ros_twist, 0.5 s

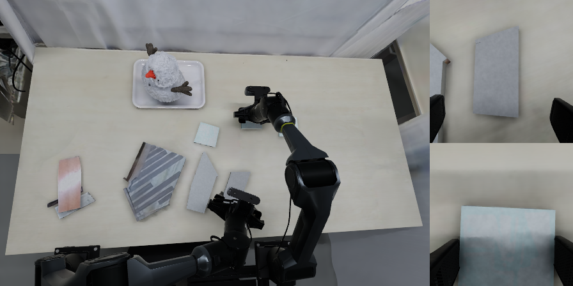R 484 -257 16, 21 -1 -98, 3 -100 1, 75. L 172 -165 104, 48 -20 -85, -38 -93 1, 91. Camera 154 -1 871, 25 -13 -96, -1 -99 13

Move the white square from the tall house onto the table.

right_twist: {linear: {x: -0.001, y: 0.001, z: 0.002}, angular: {x: 0.01, y: 0.00, z: 0.01}}
right_gripper: {position: 0.088}
left_twist: {linear: {x: 0.012, y: -0.004, z: -0.027}, angular: {x: 0.00, y: 0.00, z: 0.00}}
left_gripper: {position: 0.091}
